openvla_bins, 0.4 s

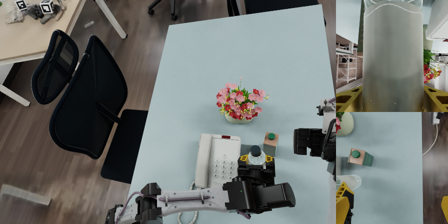R 394 72 601, 35 -1 93, 93 1 -35, 94. L 293 154 790, 34 -53 78, -91 4 42, 51. Camera 974, -33 -47 -82

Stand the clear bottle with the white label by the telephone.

128 128 128 128 128 128 255 130 131 133 128 127 128 28
